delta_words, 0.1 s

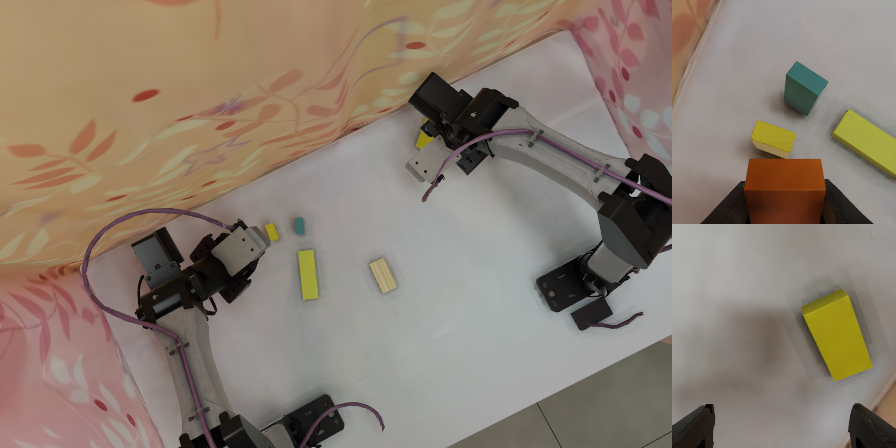R 199 1147 220, 1 100 8, -71 -5 70, 60. L -145 1110 31, 52 74 42, 66 -4 -75, 28. Camera 1227, 0 100 6, 100 0 0

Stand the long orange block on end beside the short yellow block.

R left 4 down 9 tipaway 4 ccw 11 tipright 7 open 1 L left 7 up 10 away 4 tipaway 14 cw 2 tipright 10 close 12
